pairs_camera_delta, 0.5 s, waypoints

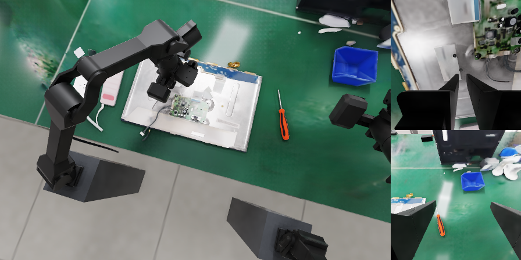R 380 -53 518, 22 -56 80, 95 30 -6, 85. L -80 -159 789, -2 23 97, -41 89 -22, 12. Camera 781, 0 -22 -98

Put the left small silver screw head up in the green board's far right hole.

L: position x=+0 y=+3 z=+18 rotation rx=+0.0 ry=+0.0 rz=+0.1 grip=+1
